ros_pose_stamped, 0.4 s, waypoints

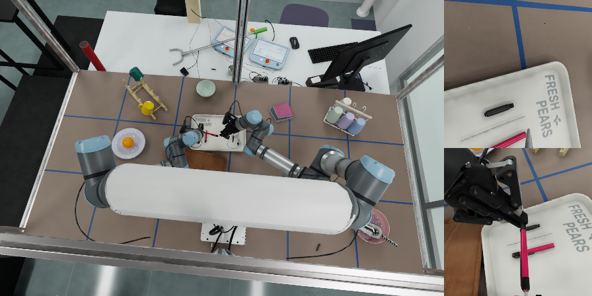R 512 54 128, -3 59 -81, 96 -20 -18, 20. L 525 187 99, 52 -10 -85, 84 -15 52, 10. Camera -146 8 1650, 35 2 -94, 8 -100 1
right_pose: {position: {x: 0.5121, y: 0.0539, z: 0.1285}, orientation: {x: -0.753, y: -0.580, z: -0.177, w: 0.255}}
right_gripper: {position: 0.0196}
left_pose: {position: {x: 0.5249, y: 0.1866, z: 0.0987}, orientation: {x: 0.740, y: 0.615, z: 0.173, w: 0.210}}
left_gripper: {position: 0.0096}

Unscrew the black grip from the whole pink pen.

right_pose: {position: {x: 0.5177, y: 0.0865, z: 0.1265}, orientation: {x: -0.751, y: -0.583, z: -0.176, w: 0.255}}
right_gripper: {position: 0.0271}
left_pose: {position: {x: 0.5249, y: 0.1866, z: 0.0987}, orientation: {x: 0.739, y: 0.616, z: 0.174, w: 0.211}}
left_gripper: {position: 0.0000}
